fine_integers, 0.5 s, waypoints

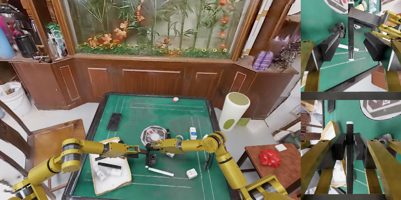R 532 -8 116, 35 67 -66, 1 -71 -71, 15. L 469 37 148, 34 -66 -67, -1 -71 70, 47. Camera -24 -21 975, 74 2 -67, 6 -100 3
53156,-826,11640,-23253,1624,-4184,1501,46908,3650,14831,23319,1630,4178,4749

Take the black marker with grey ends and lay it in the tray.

53156,-825,11641,-23258,1632,-4203,0,48425,505,11549,23180,1674,4162,4792
